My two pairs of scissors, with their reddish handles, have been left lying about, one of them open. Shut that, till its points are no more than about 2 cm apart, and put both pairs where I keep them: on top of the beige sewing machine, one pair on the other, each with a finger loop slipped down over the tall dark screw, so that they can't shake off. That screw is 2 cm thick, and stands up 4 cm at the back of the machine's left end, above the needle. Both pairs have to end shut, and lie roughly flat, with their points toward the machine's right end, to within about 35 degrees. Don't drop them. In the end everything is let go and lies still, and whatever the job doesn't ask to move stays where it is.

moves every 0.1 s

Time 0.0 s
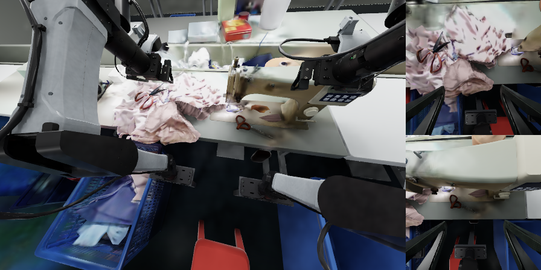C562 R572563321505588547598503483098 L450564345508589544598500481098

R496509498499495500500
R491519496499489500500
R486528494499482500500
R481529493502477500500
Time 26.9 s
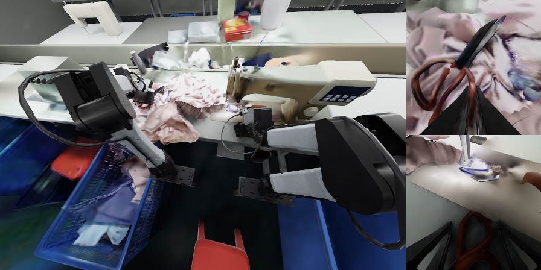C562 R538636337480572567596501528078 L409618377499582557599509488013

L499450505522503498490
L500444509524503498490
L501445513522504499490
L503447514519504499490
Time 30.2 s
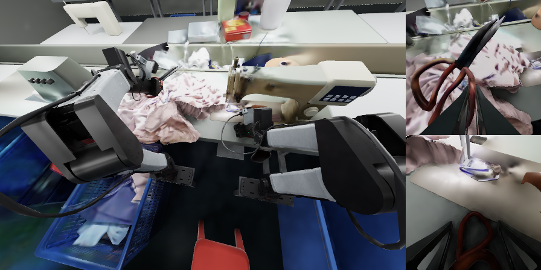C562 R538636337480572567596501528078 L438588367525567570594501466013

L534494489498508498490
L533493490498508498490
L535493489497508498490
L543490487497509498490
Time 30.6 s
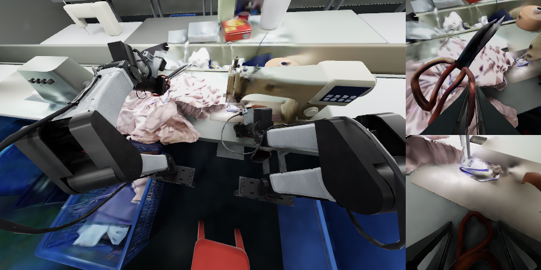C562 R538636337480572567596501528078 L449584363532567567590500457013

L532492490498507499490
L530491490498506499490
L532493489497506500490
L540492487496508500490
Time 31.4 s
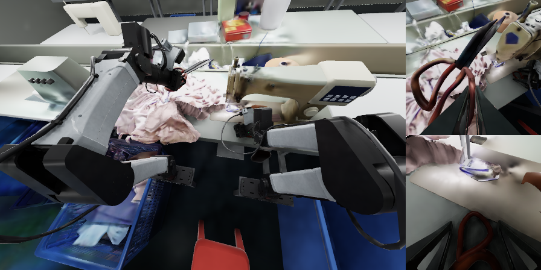C562 R538636337480572567596501528078 L471573356544566561581500441013

L528495491497505501490
L528495491497505501490
L530495490496505501490
L538493489496507501490
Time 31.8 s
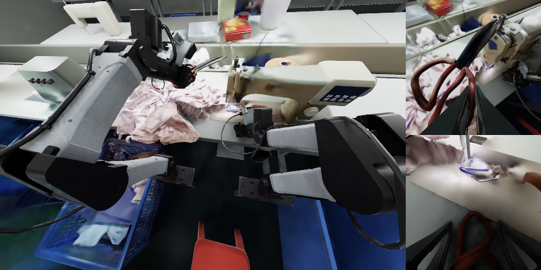C562 R538636337480572567596501528078 L482568352550565557575500434013

L528497493497504501490
L528500495496504502490
L531502494494504503490
L538499493495506503490
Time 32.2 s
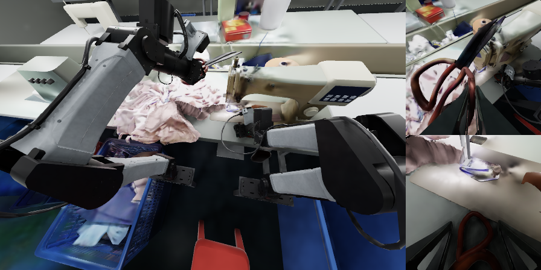C562 R538636337480572567596501528078 L493562348555564554570500428013

L529503496495504503490
L528505498495504504490
L532505498495504505490
L540502497496506506490
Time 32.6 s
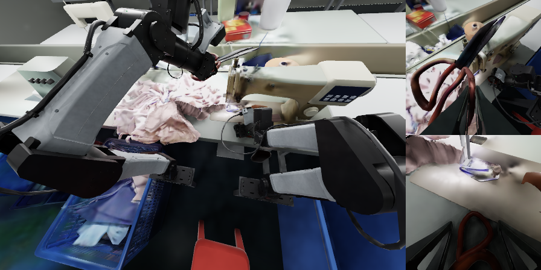C562 R538636337480572567596501528078 L504558345559565549564501423013

L530506499496504506490
L530507503496503508490
L533508504497504511490
L541507505498505513490
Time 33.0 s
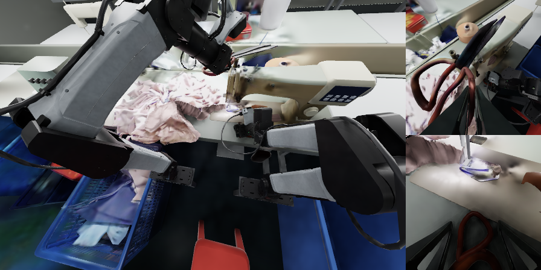C562 R538636337480572567596501528078 L515554344559568544557503418013

L542510509499505515490
L538513514500505516490
L532515516501504516490
L521517512501502514490
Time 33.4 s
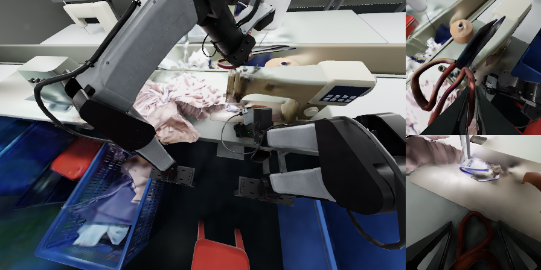C562 R538636337480572567596501528078 L526553346555573540552507415013

L517519512502502512490
L515520511501502511490
L515522512501502511490
L515526510500503511490
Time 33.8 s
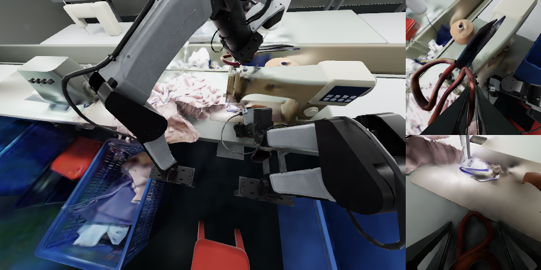C562 R538636337480572567596501528078 L530553349552575541550513414013

L512525508499502511490
L509525506499502510490
L508524507499501508490
L507526507499501507490
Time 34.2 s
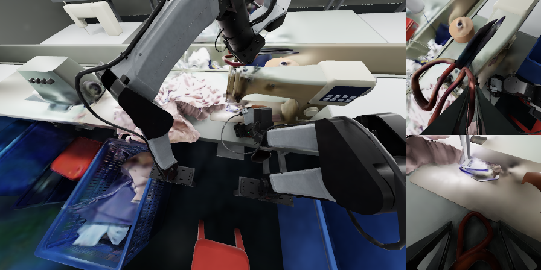C562 R538636337480572567596501528078 L532555351550576540548515413013

L507527508499501507490
L506528507498501508490
L504531504497500509490
L504530504497500508490
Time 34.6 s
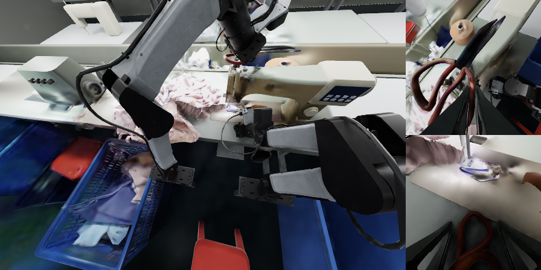C562 R538636337480572567596501528078 L533554352551575542547516413013

L504530504497500508490
L503530503497500508490
L503529503497500509490
L503524503497500507490
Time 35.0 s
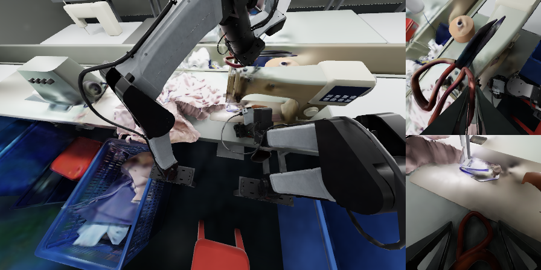C562 R538636337480572567596501528078 L533558352548578541547517413013

L503517501498500505490
L500509499499500503490
L500502498
hold
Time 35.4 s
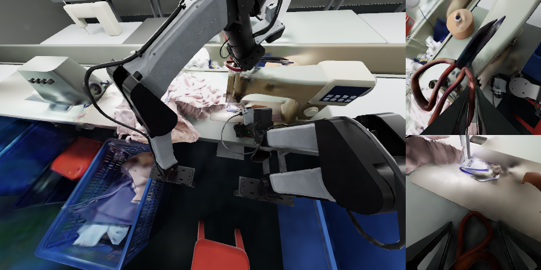C562 R538636337480572567596501528078 L534562353545580540546517413013

hold
hold
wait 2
R500500500500500500489 L500499499
R500500500500500500489 L500499498499500499490
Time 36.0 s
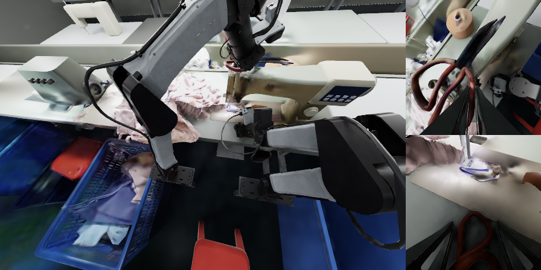C562 R538636337480572567596501528073 L534562352545580540546517413013

R500500500500500500485 L500499497498501498490
R500500500500500500490 L500500496497501498490
R500500500500500500487 L500503496496501498490
R500500500500500500491 L499506496495500498490
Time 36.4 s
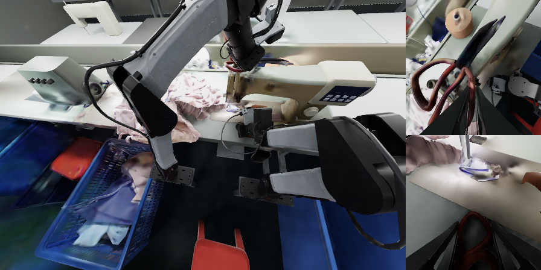C562 R538636337480572567596501528055 L534563352545581538545516412013

R500500500500500500460 L499510497494500498490
R500500500500500500460 L499511498494500498490
R500500500500500500460 L500513497493500499490
L500516496491500499490
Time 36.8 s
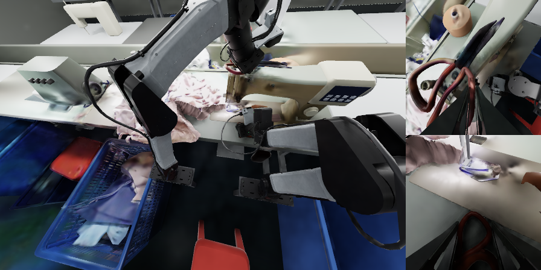C562 R538636337480572567596501528055 L534564352545581537545515412013

R500495498 L500518496490500499490
R500490496 L500521496489500499490
R499481493 L500519496490500499490
R498472494501500500490 L501516497491500499490
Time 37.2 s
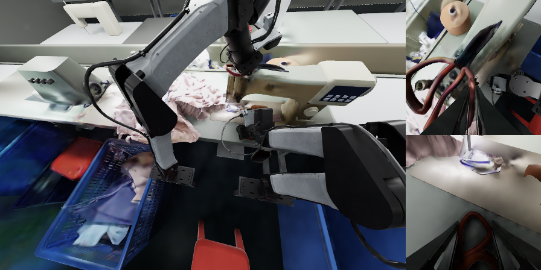C562 R539636332480576562596502528055 L534566351545582535545514412012

R497465499504500500490 L501514497492500499490
R496462505506500501490 L501514497492500498490
R496463508507500501490 L501514497492500498490
R497468507506500501490 L501514497492500499490
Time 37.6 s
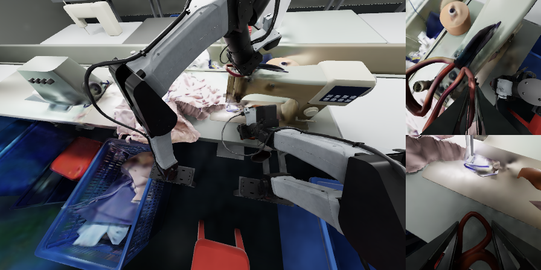C562 R538630330481577561596502528055 L534567352545582535545513411012

R497472507505500501490 L500512496492499499490
R497474507505500501490 L500510496494499500490
R497474507506500500490 L501510497495499500490
R496474507506500500490 L501509497496499501490
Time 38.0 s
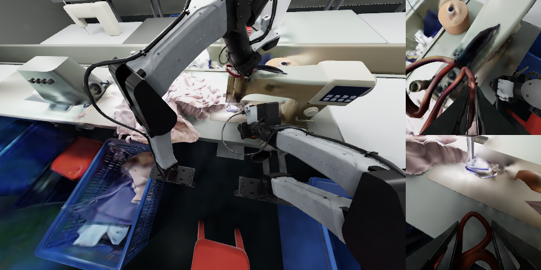C562 R538626329481577560596502528055 L534567352546583532545509411012

R497475507506500501490 L501508497496500501490
R497476507505500501490 L501508497497500501490
R498479508505500501490 L502507498
R498481509506500501490 L501507498
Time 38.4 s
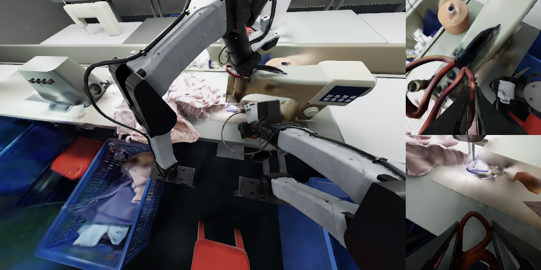C562 R538624328481578560596502528055 L534568352547583532546508412012

R497482509506500501490 L501506499
R498483508506500501490 L501506499
R498483508506500501490 L501505499
R498483508506500501490 L501505499
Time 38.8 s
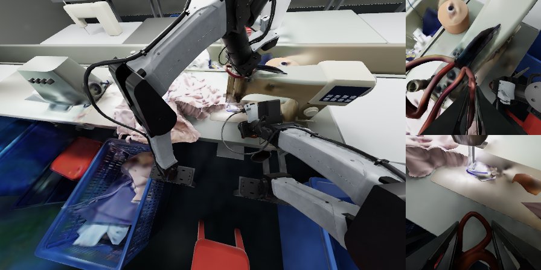C562 R538622329481577561596501528055 L534568352547583532546508412012

R498486507505500501490 L500505499
R498492504 L500505500
R499496502 L500505500
R499498502 L500504500
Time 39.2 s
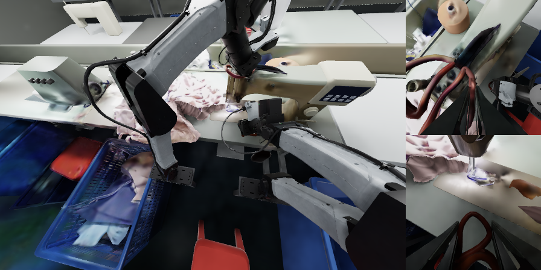C562 R537620330480575563596501529055 L534568352547583531546508412012

R500498502 L500504500
L500505500
L500504500
L500504500
L500504500
L500504500
L500502500499501501490
L499500501498501500490
L500498501497502499490
L501496500497503498490
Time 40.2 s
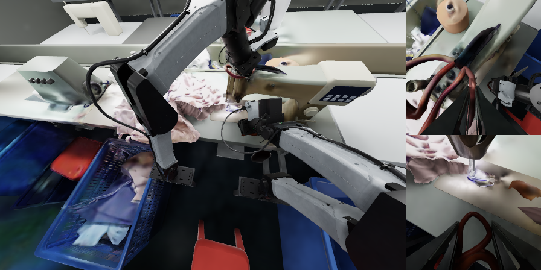C562 R537620331480574564596501528055 L534568352547583530546506411012

L501496500495503497490
L501496500492503497490
L502496500490502496490
L502496500490501495490
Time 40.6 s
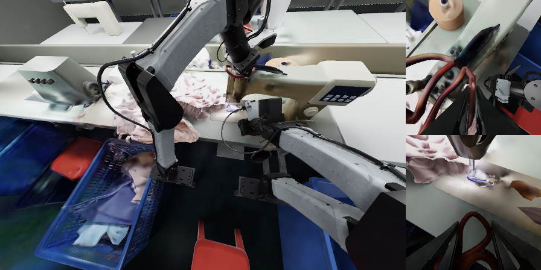C562 R537620331480574564596501528055 L534568351549585521544496410013

L502497500490501495490
L502497500489500495490
L502497500490499496490
L502497500491499496490
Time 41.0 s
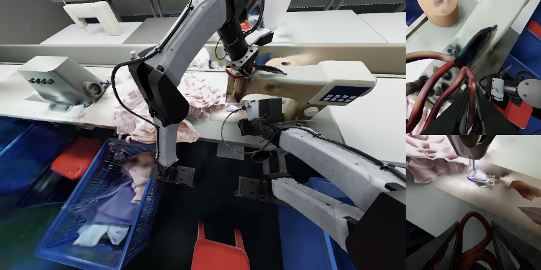C562 R537620331480574564596501528055 L534569351552585510543484411013

L502497500494499497490
L502497500497499498490
L501497501
L500496502
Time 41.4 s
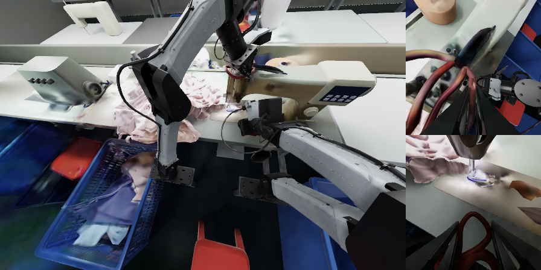C562 R537620331480574564596501528055 L534569351554584506543478412013

L499496502
L499496502
L499496502
L499496502
L499496502
L499496502
L499496502
L499496502
L499496502
L499496502503499501514
L499496502
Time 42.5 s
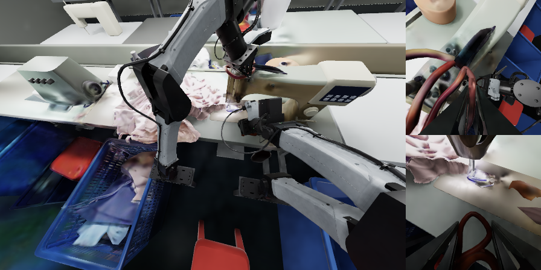C562 R537620331480574564596501528055 L534569351555583503543475413019

L499496502503499501500
L496497507507499503491
L496497507507498503493
L497495508508499502500
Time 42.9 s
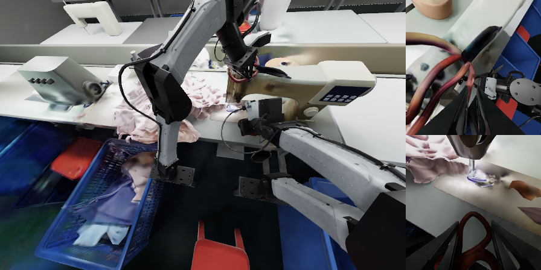C562 R537620331480574564596501528055 L534570349554584500544472415018

L498493507509499502500
L498492506509500501500
L498492506509500501500
L499492506509500501500
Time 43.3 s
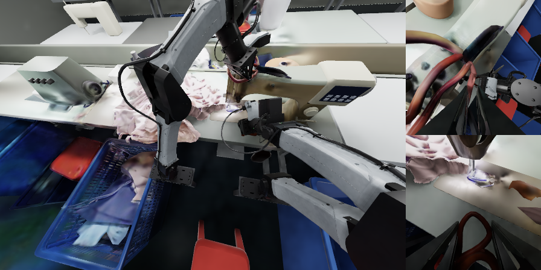C562 R537620331480574564596501528055 L534570349554584501544472415018

L499492506509500501500
L499492506509500501500
L499492506509500501500
L498492506509500501500
L498492506509500501500
L498492506509501501500
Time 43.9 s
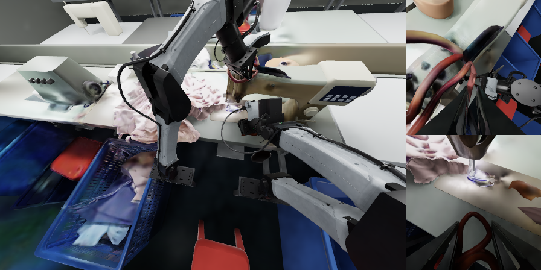C562 R537620331480574564596501528055 L534570349554584501545472415018

L498492506508501502500
L499492506509501501500
L499491507509501501500
L498492506508500501500
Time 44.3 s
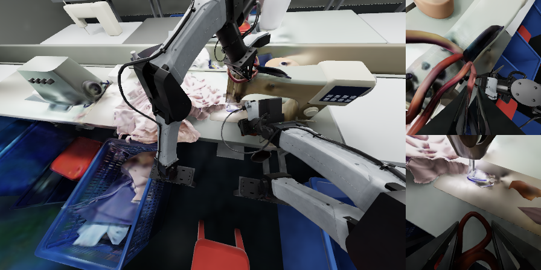C562 R537620331480574564596501528055 L534570350554584501545472415018

L499491505508500501500
L499491505508501501500
L499491505507501500500
L499491505505500499500
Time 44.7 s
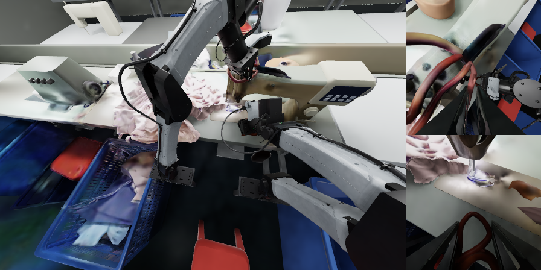C562 R537620331480574564596501528055 L534571350552585503545476414018

L499491504504500498500
L499491504503499498500
L499493503
L499494502
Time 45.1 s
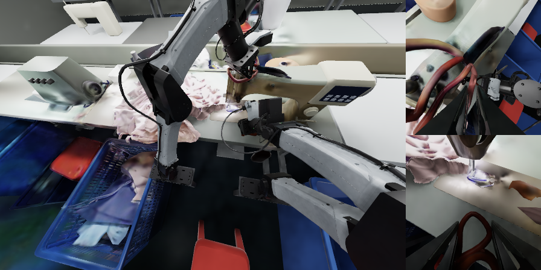C562 R537620331480574564596501528055 L534570350552585505544478413018

L499496500
L500496499
L500496499
L499496499
R505498498500499500490 L500493496505501500500
R510496496500498500490 L500489493510501500500
R516493494500496500490 L498490490515501502500
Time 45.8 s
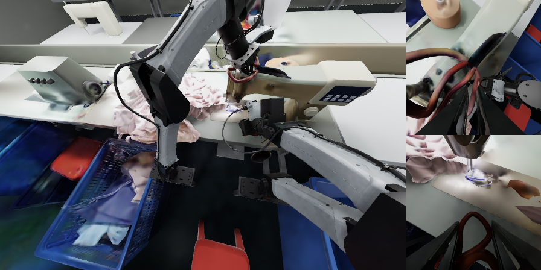C562 R540620330481575564596501528055 L535567353554583514545486412018

R518490492500493500490 L499493483518502504500
R518488492501491501490 L500499483520503506505
R516488492502489501490 L498505486520502507505
R508490494502490501490 L496509491513501507500
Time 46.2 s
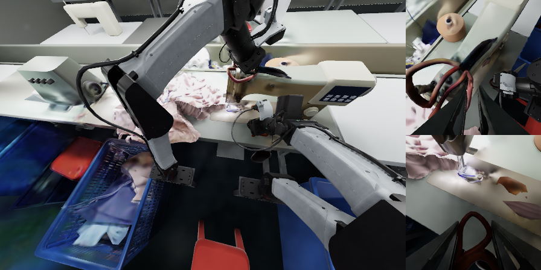C562 R548617328480576562595501530055 L537563349554578532542508410022

R505491495502489501490 L495510493511500508500
R504492494502490502490 L496509495512501507500
R506492494502492502490 L498509492512501506500
R502494495501493502490 L496508492509501505500
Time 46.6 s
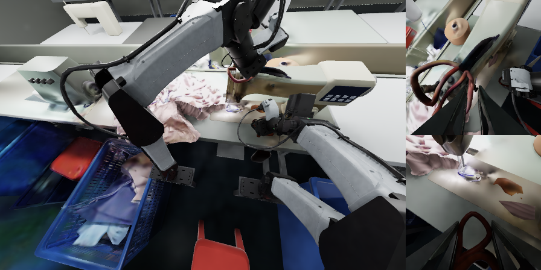C562 R552615326477575562594501535055 L537564348552574543542523412022

R501494496501493502490 L496507493508501505500
R501494496501494502490 L496508494509501505500
R502496496501494502490 L497509494510502506500
R502497495500494502490 L497509493510502506500
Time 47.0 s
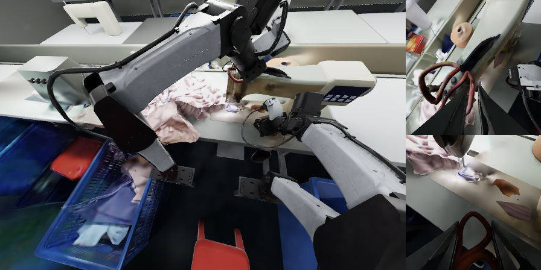C562 R554613326475574562593500538055 L537563348551569552540534415022

R500498496500495502490 L496509494515502506500
R497499497500496502490 L496510495519502507500
R496501497499497503490 L494511495519502508500
R496502497499498503490 L493512496518501509500
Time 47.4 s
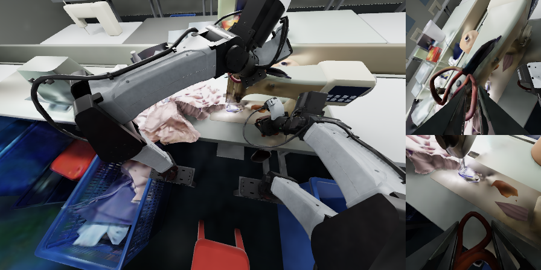C562 R555613326474574562592499540055 L538562348552556565539552424022

R496502497499498503490 L492513496511500508500
R496502497499498503490 L493513496505500508505
R497502497498498503490 L495511496501501506500
R498502498 L498509495499501504500
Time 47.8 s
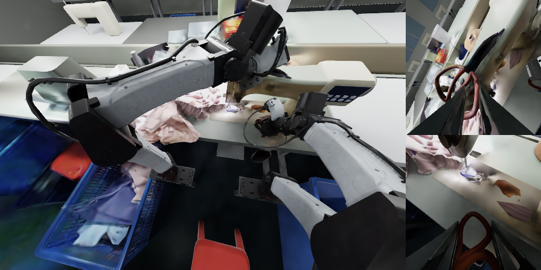C562 R554613325472574561591501541055 L537563348548553569536560429026

L499510495498501503500
L499509494498501502500
L499509495498501502500
L499507496
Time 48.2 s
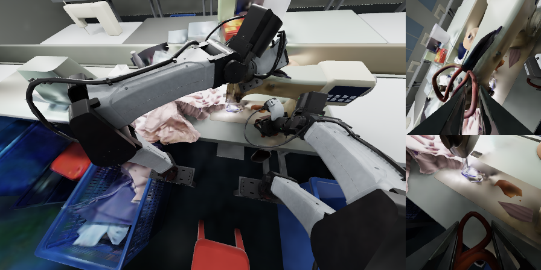C562 R554613325471574561591502542055 L536565347548554569535560428026

L499504498
L500502498
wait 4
L501503502499499500500
L501506505499498501500
L501509508499498501500
L502512511498497502500
L502513511498497502500
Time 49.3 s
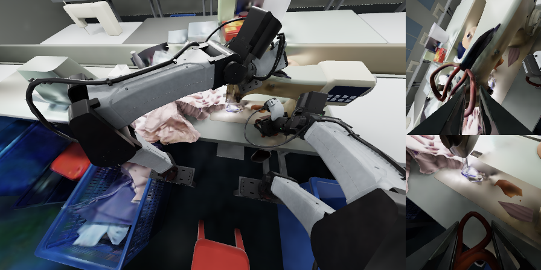C562 R554613325470574560591502542055 L536566347547556568534560428026

L503514512498497502500
L502513512499497501500
L501513513
L500514514
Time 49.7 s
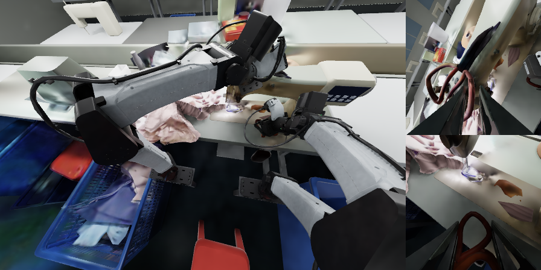C562 R554613325470574560591502542055 L537568347547556568534560428026

L499517515498497501500
L500515514498498501500
L501514511
L501511509
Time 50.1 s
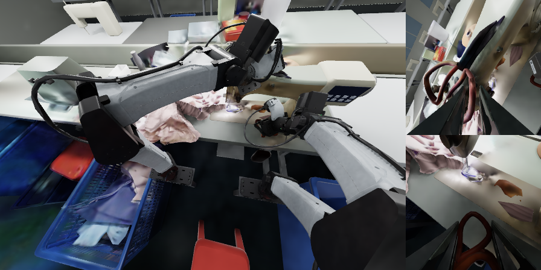C562 R554613325470574560591502542055 L536569349546556569535560428026

L501511509
L501510509
L501510509
L501509507
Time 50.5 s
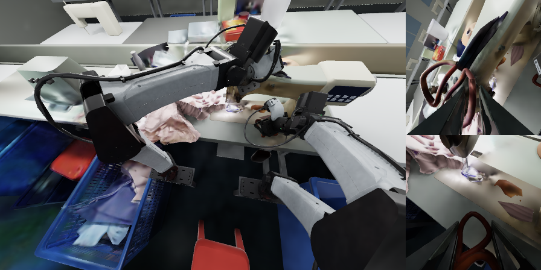C562 R554613325470574560591502542055 L536571351545557569535559428026

L501505504
L501501502
hold
hold
L500499500500500500493
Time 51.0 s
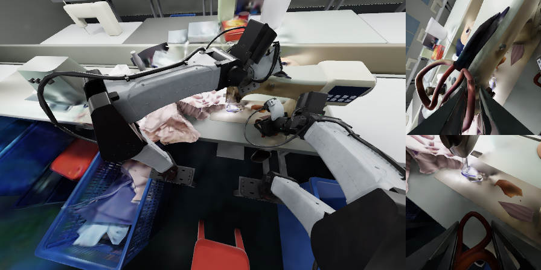C562 R554613325470574560591502542055 L537572351545557568535559427025

L500499500501500500493
hold
hold
hold
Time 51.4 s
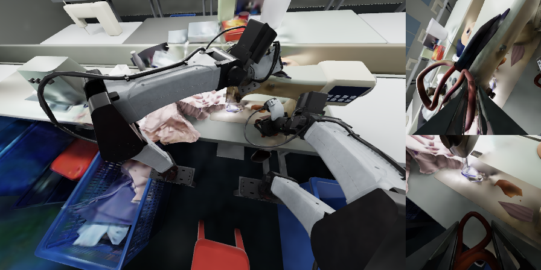C562 R554613325470574560591502542055 L537572351545557569536559428020

hold
L500501499500500501492
L500500499500500501492
hold
hold
